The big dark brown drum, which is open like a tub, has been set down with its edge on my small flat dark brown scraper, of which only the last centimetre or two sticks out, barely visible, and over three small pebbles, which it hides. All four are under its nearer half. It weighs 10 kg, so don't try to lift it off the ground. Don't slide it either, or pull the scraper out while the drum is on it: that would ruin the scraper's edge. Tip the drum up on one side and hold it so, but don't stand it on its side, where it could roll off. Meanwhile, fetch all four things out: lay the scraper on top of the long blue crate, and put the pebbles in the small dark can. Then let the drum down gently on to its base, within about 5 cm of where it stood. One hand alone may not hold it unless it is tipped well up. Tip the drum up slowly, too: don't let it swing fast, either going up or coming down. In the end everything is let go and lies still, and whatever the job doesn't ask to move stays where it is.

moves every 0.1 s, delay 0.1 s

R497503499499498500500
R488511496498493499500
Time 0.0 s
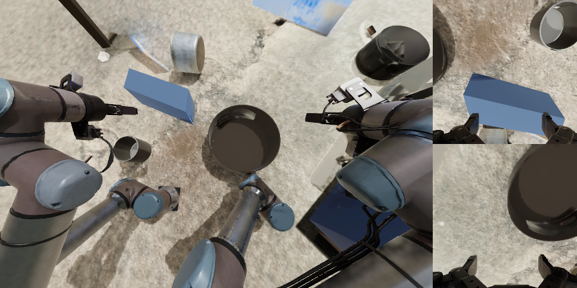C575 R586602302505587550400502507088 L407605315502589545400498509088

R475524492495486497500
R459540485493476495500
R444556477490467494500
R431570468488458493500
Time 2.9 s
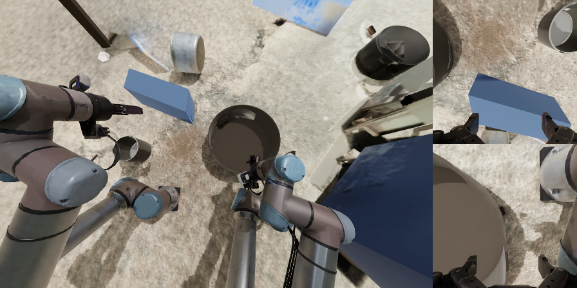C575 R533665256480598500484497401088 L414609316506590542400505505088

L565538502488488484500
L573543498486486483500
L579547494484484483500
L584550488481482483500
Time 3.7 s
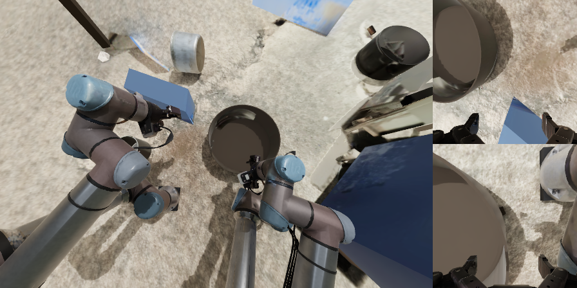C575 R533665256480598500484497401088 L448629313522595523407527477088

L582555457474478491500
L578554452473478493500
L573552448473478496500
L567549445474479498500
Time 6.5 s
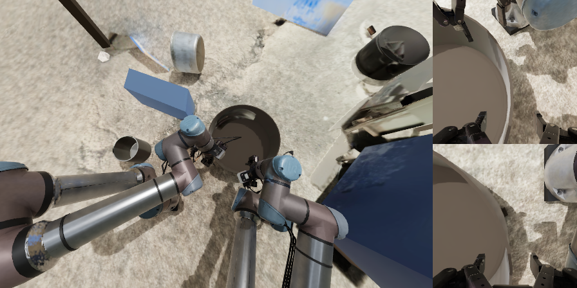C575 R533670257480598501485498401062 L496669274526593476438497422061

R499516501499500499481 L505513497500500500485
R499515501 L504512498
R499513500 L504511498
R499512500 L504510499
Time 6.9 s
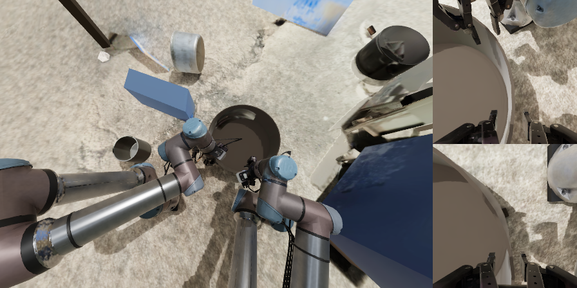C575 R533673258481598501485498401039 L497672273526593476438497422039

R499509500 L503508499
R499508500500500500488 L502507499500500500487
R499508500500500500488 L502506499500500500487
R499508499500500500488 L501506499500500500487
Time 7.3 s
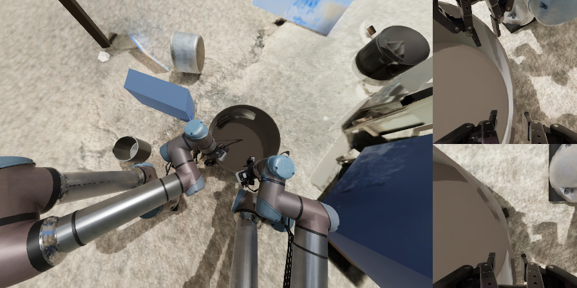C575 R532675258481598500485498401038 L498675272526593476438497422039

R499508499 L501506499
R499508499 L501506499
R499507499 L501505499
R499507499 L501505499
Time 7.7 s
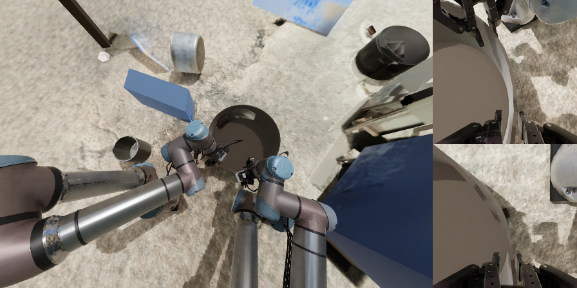C575 R532677258481598501485498401026 L498676272526593476438497422026

R498506499 L501504499
R498506499 L501504499
R498506499 L501504499
R499506499 L501504499
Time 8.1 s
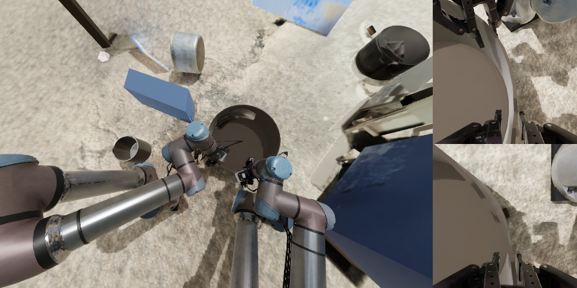C575 R532678258481598501485498401026 L499677272526593476438497422026

R499505499 L501504499
R499505499 L501504499
R499505499 L501504499
R499505499 L501504499
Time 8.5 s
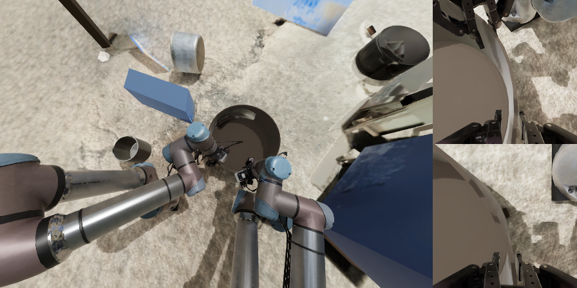C575 R532679258481598501485498401026 L499678272526593476438497422026

R499506500 L501504500
R499505500 L501503500
R499504500 L501502500
R499503499
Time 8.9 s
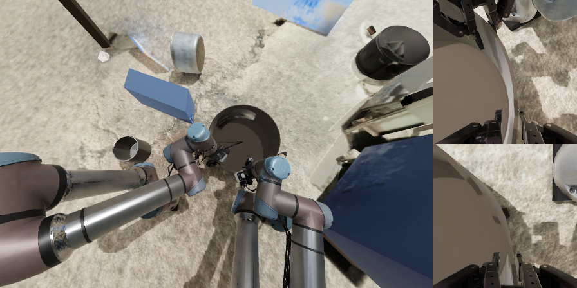C575 R532680258481598501485498401026 L499679271526593476438497422026

R499503499
R500502499
hold
hold
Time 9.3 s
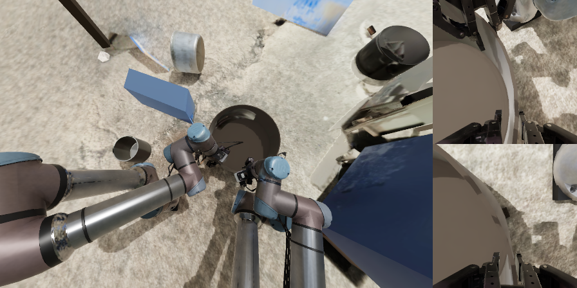C575 R531680258481598500485498401026 L499679271526593476438497422026

hold
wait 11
R500500500500500500474
R500500500500500500474
R500500500500500500474
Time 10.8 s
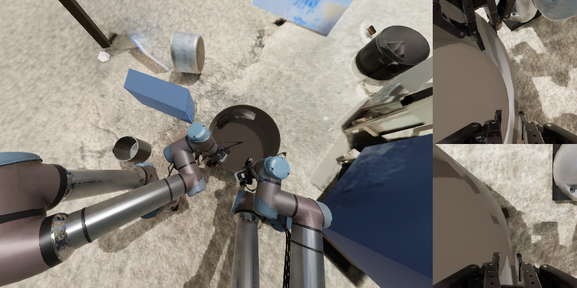C575 R532680258481598500485497401026 L499679271526593476438497422026

hold
R500500500500500500485
R500499499
R500499499
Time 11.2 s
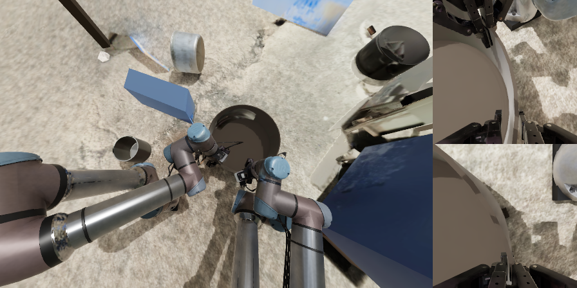C575 R532680258481598500485497401005 L499679271526593476438497422026

R500500499
R499500499
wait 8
R500500499 L500499500
R500501499 L500498500
L500497500
L500498500
hold
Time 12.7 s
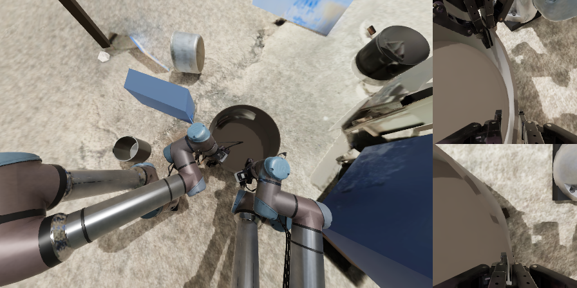C575 R532680258481598501485498401005 L499679271526593476438497422026

hold
hold
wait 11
L500500500500500500474
L500500500500500500474
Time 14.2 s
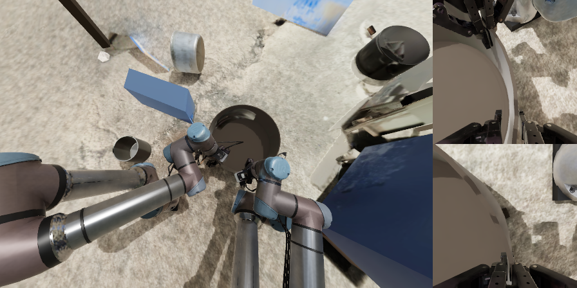C575 R532680258481598501485498401005 L499678271526593476438497422026

L500500500500500500474
hold
L500500500500500500489
L500500501500500499495
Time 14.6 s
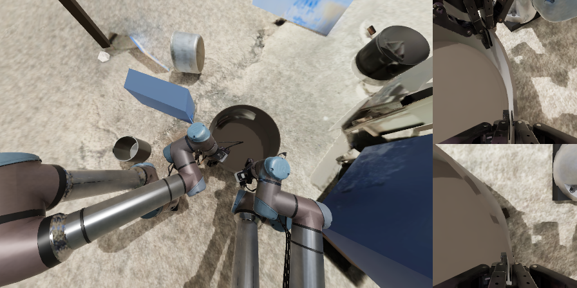C575 R532680258481598501485498401005 L499678271526593476438497422005

L500500501500500499495
L500500501500500499495
hold
hold
hold
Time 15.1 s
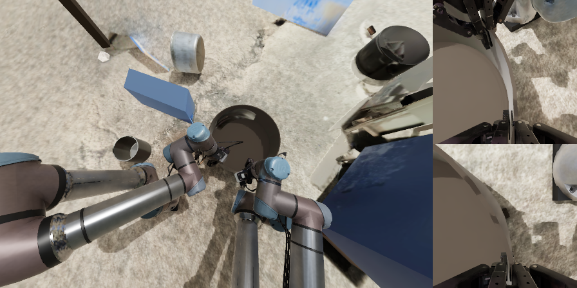C575 R532680258481598500485498401005 L499678271527593475438497422005

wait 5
R500500500 L500500501
R500499501 L501499501
R500498502 L501498501
R501497502 L502497501
R501497503 L502496501
R501496503 L502496501
R501497503 L502496501
R501497503 L502496501
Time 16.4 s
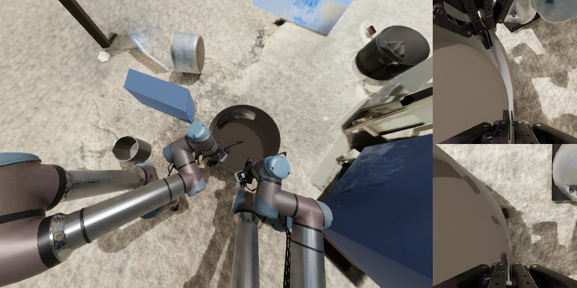C575 R532680258481598500485497401005 L499678271526593475438497422005

R501497502 L502497501
R500498502 L502497501
R500498502 L502498501
R500498502 L502498501
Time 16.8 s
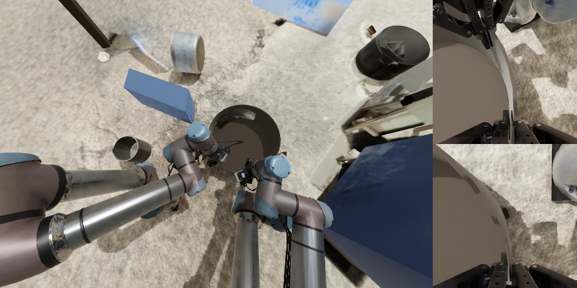C575 R532680258481598500485497401005 L500678271526593475438497422005

R500498502 L502498501
R500499502 L501498500
R501498502 L501498501499500500496
R501498502 L501498501
R501497503 L501497501
R501496503500500501496 L501497501
R501496503 L501497501
R501496503 L501497501498500500496
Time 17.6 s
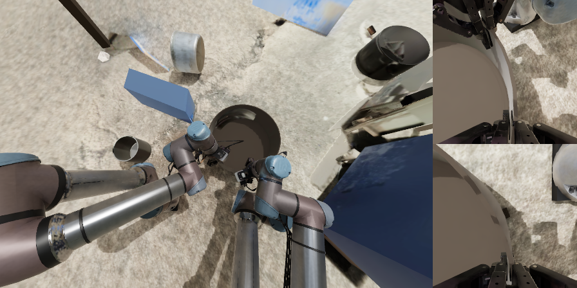C575 R532679258481598500485497401005 L500677272526593475438496422005

R501496503499500501496 L501497501
R501495503 L500497501
R501496502 L500498501
R501497502
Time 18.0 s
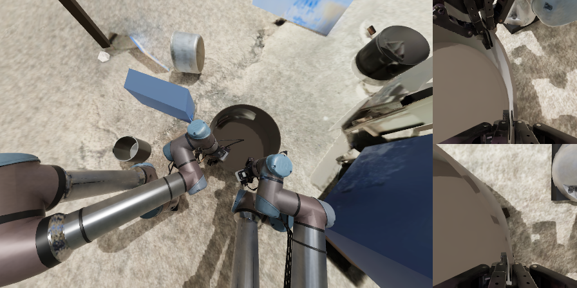C575 R532678259480598499485496401005 L500676272526593474438496422005

R501498502
R501499501
R500499501
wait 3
R500499502
R500499502
R500498502 L499501500
R500497502500500499496 L499501501
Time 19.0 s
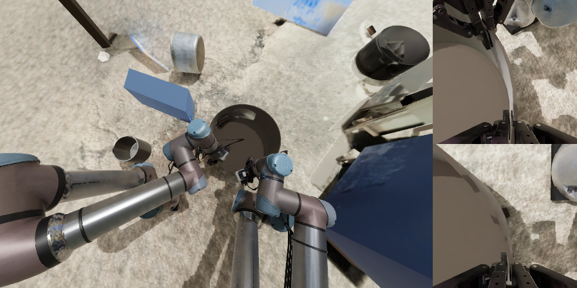C575 R532678259480598498485495401005 L500676272526593474438495422005

R500496503 L500500501
R500495503 L500499501498500500496
R500495504499500500496 L500499502
R500494504 L500498502
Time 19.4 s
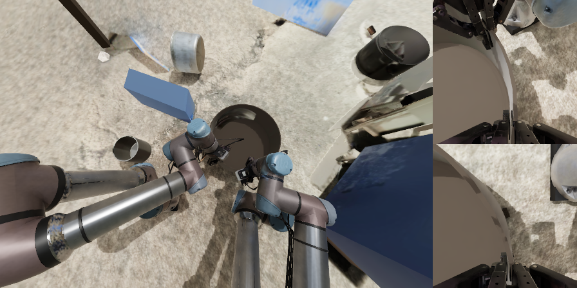C575 R532677259481598498485495401005 L500675272526593473438495422005

R501494504 L500498502
R501493504499500501496 L500497502498500501496
R501493504 L500497502
R501492504499500501496 L500497502
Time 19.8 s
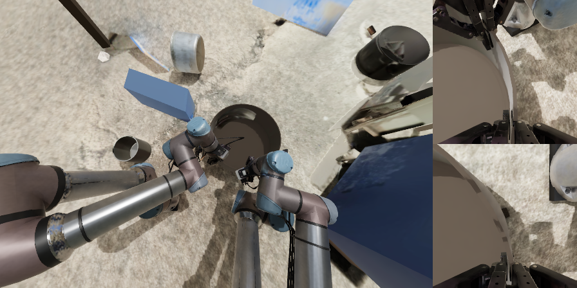C575 R532676259481598496485493401005 L500674273526592472438494422005

R501493504 L500497502498500501496
R501493504 L500498502
R500494504
R500496503
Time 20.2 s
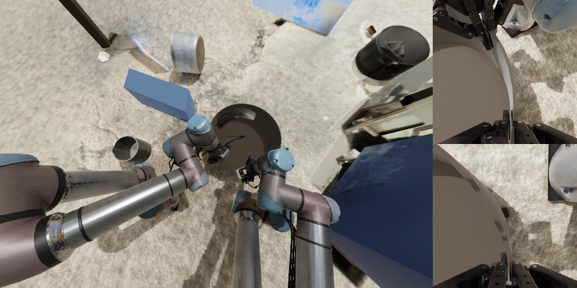C575 R532675260480598495485492401005 L500673273526592471438493422005

R500497503
R500497503 L499502501
R500497503 L499502500
R500497502 L499502500
R500498502 L499502500
R500498502 L499502500
R500498502 L499502500
R500498502
R500498502 L500501500
R500498502
R500498502 L500500501
R500498502
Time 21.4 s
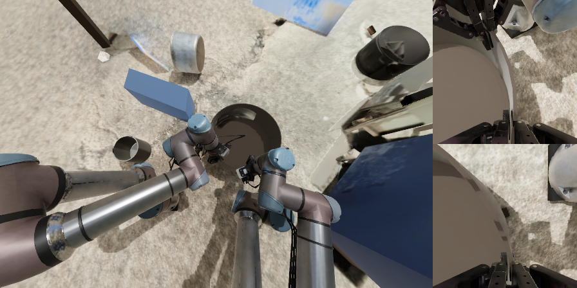C575 R532675260480598495485492401005 L500672274526592471438492422005

R500498502
R500498502
R500498502
R500498502
R500498502
R500498502
R500498502
R500498502
R500498502
R500498502 L500499501
R500497502500500500496 L501498501
R501497503 L501498501
R501496503499500501496 L502496501499500500496
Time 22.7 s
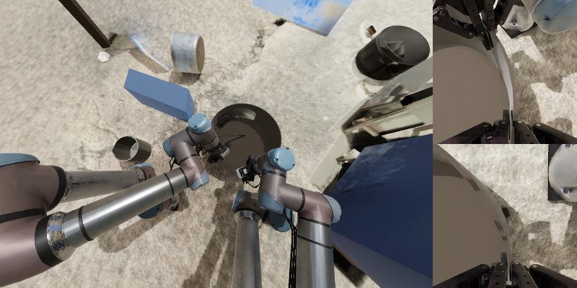C575 R532675260480598495485492401005 L500672274525592470438492422005

R501495503 L502495502
R501494504 L502494502
R502493504499500501496 L502493502498500501496
R502492504 L502492503
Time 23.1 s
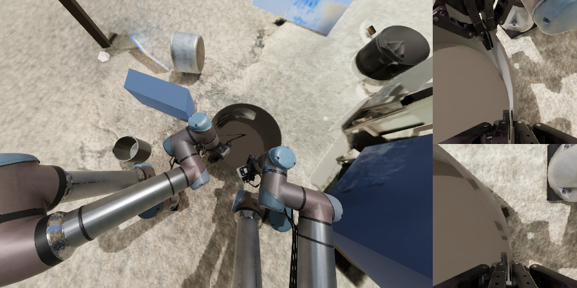C575 R533674260479598494485491402005 L501671274525592470438491422005

R502491505498500501496 L503492503498500501496
R502491505 L503491503
R502491505498500501496 L503491503498500501496
R502491505 L503492503
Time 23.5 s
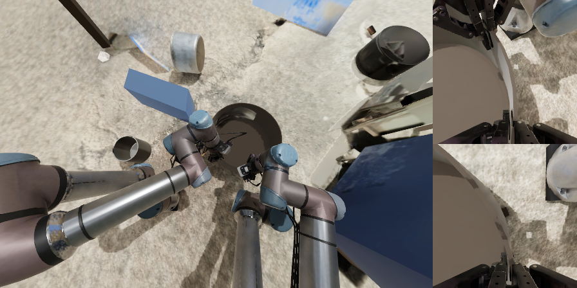C575 R533672261479597492485489402005 L501670275524592468438489422005

R502492505499500502496 L503492503498500501496
R502493504 L502493502
R501494504 L502494502
R501495503 L502496501
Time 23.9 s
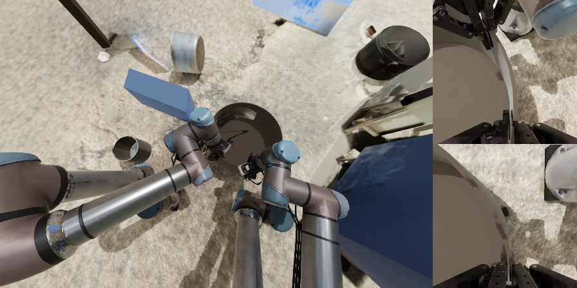C575 R533671262478597491486487402005 L501668275523592467438488423005

R501497502 L501497501
R500498502 L501498500
R500498502
R500498502
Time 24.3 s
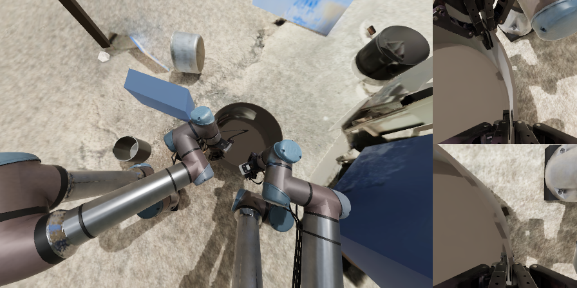C575 R534670262477597491486487402005 L502667276523591467438487423005

R500499502
R500499502
R500499502
R500498502 L501499501499500500496
R501497502500500500496 L501498501
R501496502499500500496 L501497502
R501495503 L502496502
R502494503498500501496 L502495503499500500496
R502494503 L502494504498500500496
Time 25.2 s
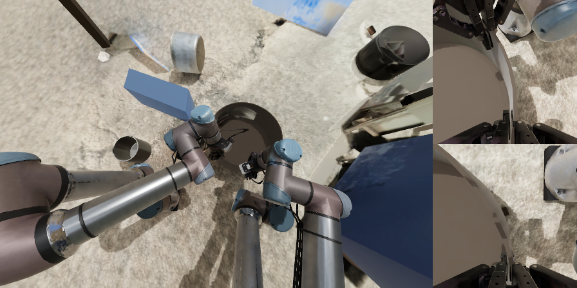C575 R534669262477597490486486402005 L502667276523591466438486423005

R502493504 L502493504
R502492504498501501496 L502493504498500501496
R502492504 L502492505498500501496
R502491505498500501496 L503491505498500502496
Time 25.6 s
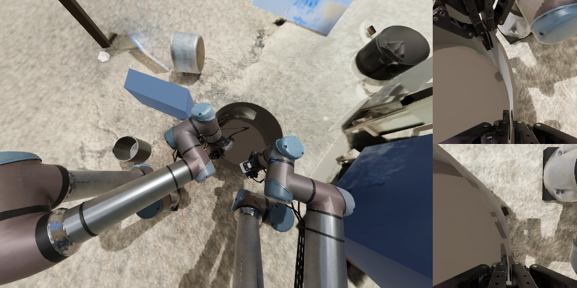C575 R534668263476596488486484402005 L502665277522591464438485423005

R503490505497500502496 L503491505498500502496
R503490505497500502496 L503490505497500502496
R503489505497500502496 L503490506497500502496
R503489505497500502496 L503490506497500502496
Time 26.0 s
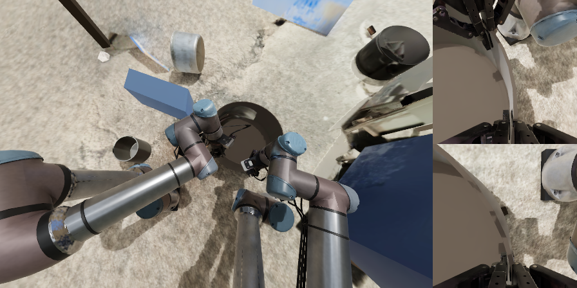C575 R535666264475596486486482403005 L503663278521590462438482423005

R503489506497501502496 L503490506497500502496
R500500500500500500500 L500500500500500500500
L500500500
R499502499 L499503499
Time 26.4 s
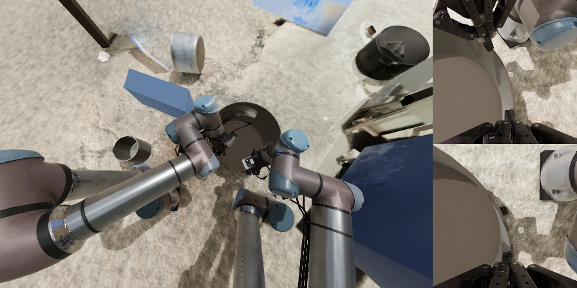C575 R535664265475596485486481403000 L504660278521590461438481424000

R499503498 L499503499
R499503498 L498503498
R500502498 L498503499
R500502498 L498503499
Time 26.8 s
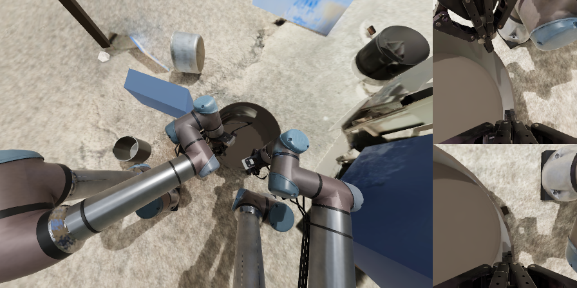C575 R535664265475596486486482403000 L504661278522590461438482423000

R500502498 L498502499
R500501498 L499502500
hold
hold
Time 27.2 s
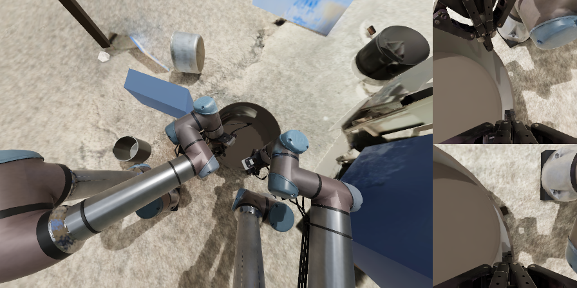C575 R535664265475596486486482403000 L504661278521590462438482423000

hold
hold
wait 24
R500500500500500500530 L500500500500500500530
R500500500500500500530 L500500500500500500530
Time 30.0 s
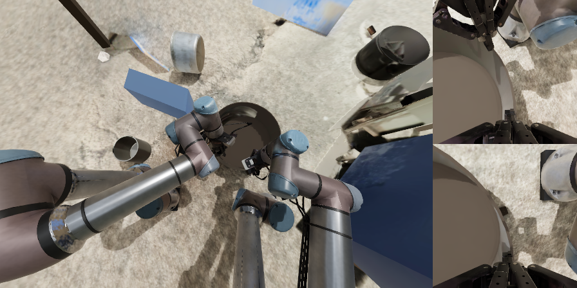C575 R535664264475596486486482403000 L504661278521590462438482423000

R500500500500500500530 L500500500500500500530
R500500500500500500530 L500500500500500500530
R500500500500500500519 L500500500500500500515
L500500500
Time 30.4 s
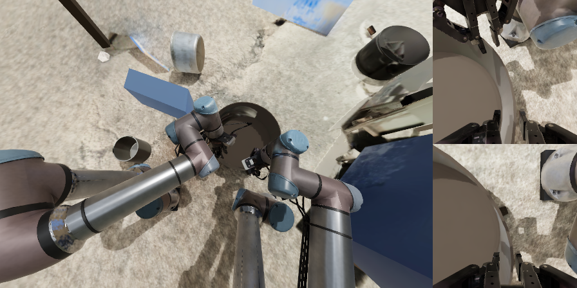C575 R535664264475596486486482403030 L504661278521590462438482423030

L500500500
L500500500
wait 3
L500500500
hold
R501504499504500500500 L496505500504500499500
R502507497507501501500 L492509500508500499500
R503510496511501501500 L489514501511500498500
R503509496510501501500 L491512501510500499500
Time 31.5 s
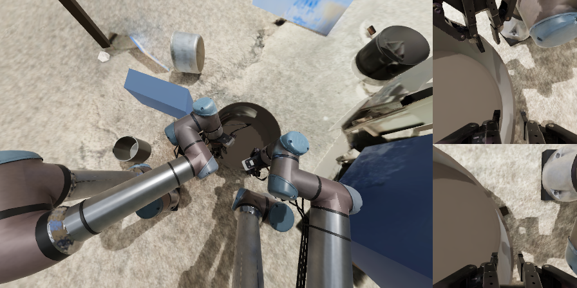C575 R535665264474596489486485402030 L502663278522591465438485423030

R501512497509501501500 L492515500510500499500
R500514498507501501500 L494516499508500499500
R499516498506500501500 L496518499508500499500
R498517498506500501500 L497518498507501499500
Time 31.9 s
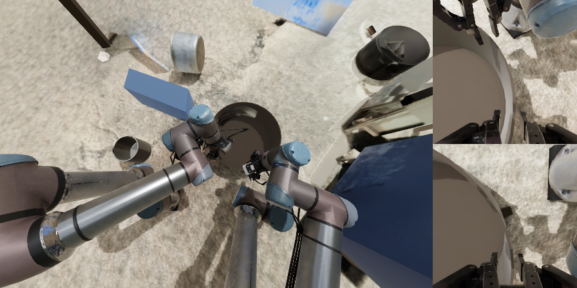C575 R535668263473596496485492401030 L500666278522593472438491422030

R498516498505500501500 L497518499507501499500
R498515499505500500500 L498516499506501499500
R499512499504500500500 L498513499505500499500
R499511499 L500512498503500499500
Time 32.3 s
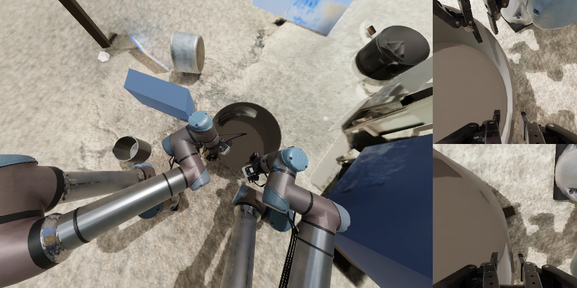C575 R535671263473596500485496401030 L500670278523595477438496422030

R498510500 L501511498
R498510500 L502510498
R498509500 L502510498
R498509500 L502510498
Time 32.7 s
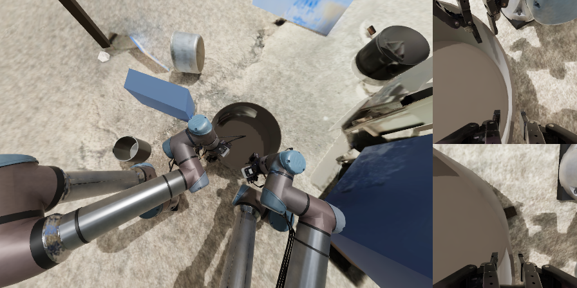C575 R535674263473596502485498401030 L500673278523595479438498422030

R498508500 L502509498
R498508500 L502508498
R498507500 L502507499
R498507500 L502507499
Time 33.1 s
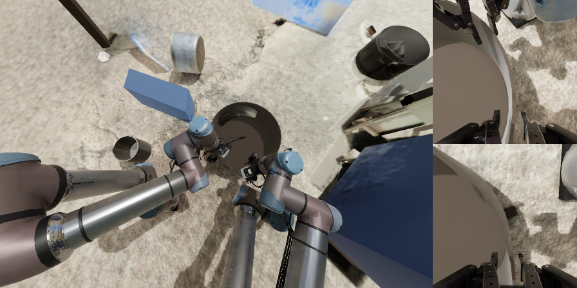C575 R534676263473596502485498401030 L500675277523595479438498422030

R498506500 L502506499
R498506500 L502506499
R498505500 L502505499
R499505500 L502505499
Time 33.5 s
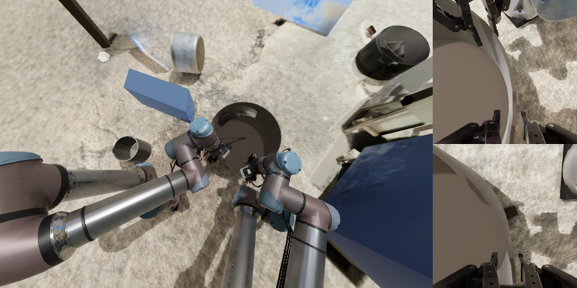C575 R534677263473596502485498401030 L500676277523595479438498422030

R499504500 L501505499
R499504500 L501505499
R499504500 L501505499
R499505499 L501505499
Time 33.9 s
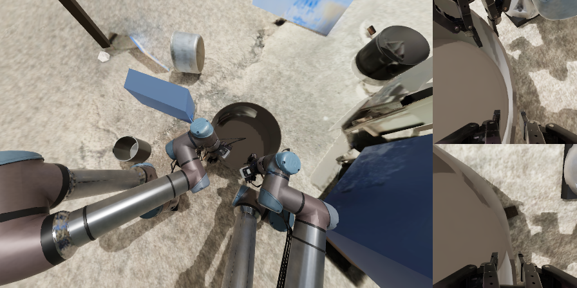C575 R534678263473596502485498401030 L501677277523595479438498422030

R499505499 L502505499
R499505499 L502505499
R499504500 L502505499
R499504500 L501504499
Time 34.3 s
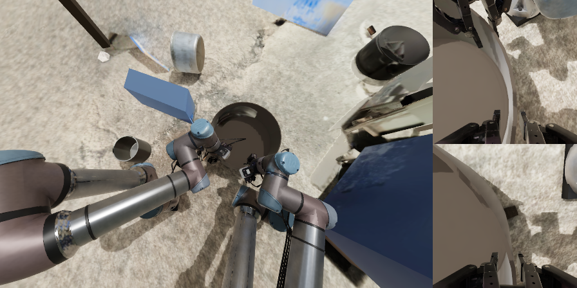C575 R533679263473596502485498401030 L501678276523595479438498422030

R499503500 L501503499
R499502500 L501502500
hold
hold
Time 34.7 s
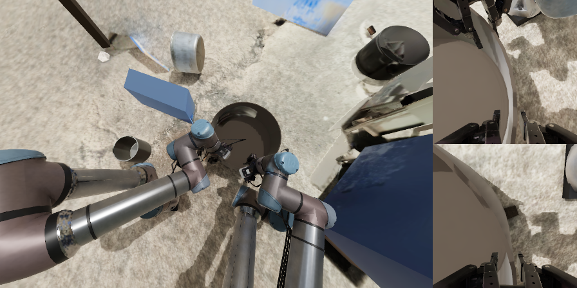C575 R533679263473596502485498401030 L501679276523595479438498422030

hold
hold
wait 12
R500500500500500500470
R500500500500501500470
